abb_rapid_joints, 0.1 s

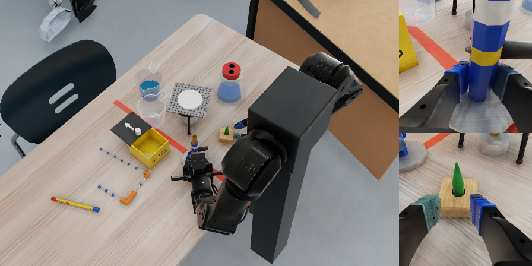R joints 1 44 -66 63 38 -1 49, 211 -157 42, 78 52 -35, 56 -83 0, 29. L joints -12 -15 59 38 -22 -4 -47, 266 -5 33, 72 -67 -20, -68 -73 0, 22. Camera -186 544 1206, 35 -44 -83, -78 -63 1
T_ROB_R: MoveAbsJ [0.7,43.6,-65.8,62.6,38.3,-0.8,48.7], vmax, fine, tool0;
T_ROB_R: g_MoveTo 29.3;
T_ROB_L: MoveAbsJ [-12.0,-14.9,58.8,38.4,-22.1,-3.8,-47.0], vmax, fine, tool0;
T_ROB_L: g_MoveTo 21.7;

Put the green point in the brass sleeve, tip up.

T_ROB_R: MoveAbsJ [3.1,40.7,-65.8,59.8,37.8,0.0,47.8], vmax, fine, tool0;
T_ROB_R: g_MoveTo 29.9;
T_ROB_L: MoveAbsJ [-11.5,-15.2,59.1,38.0,-21.9,-3.4,-45.5], vmax, fine, tool0;
T_ROB_L: g_MoveTo 0.0;
